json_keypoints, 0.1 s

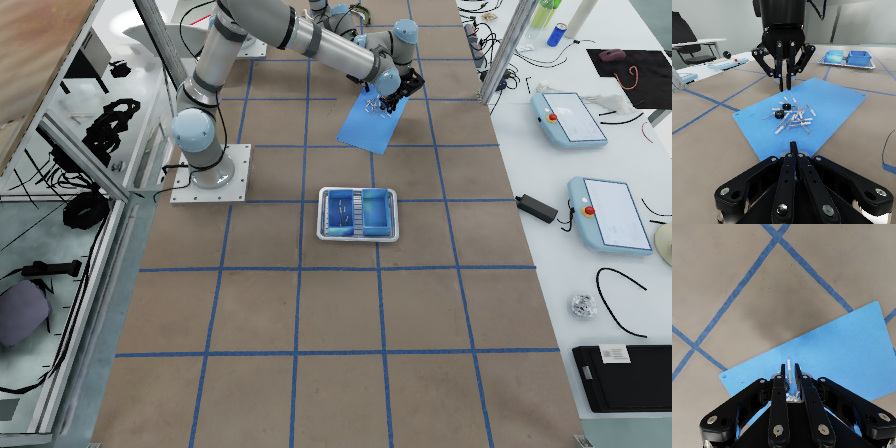R 636 -99 43, 0 0 -100, -75 -66 0, 18. L 554 42 16, 36 -75 -56, -90 -43 0, 0. Camera 419 -1112 993, 0 48 -88, 100 -1 0
{"right": {"points": [636.2, -99.1, 162.9, 650.6, -86.5, 42.9, 622.2, -111.7, 42.9]}, "left": {"points": [511.2, 131.9, 83.0, 544.7, 37.5, 16.2, 562.8, 46.1, 16.2]}}

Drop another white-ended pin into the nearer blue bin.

{"right": {"points": [636.0, -98.6, 158.3, 647.2, -88.2, 38.3, 624.9, -109.1, 38.3]}, "left": {"points": [511.0, 132.0, 83.0, 544.6, 37.6, 16.2, 562.7, 46.2, 16.2]}}
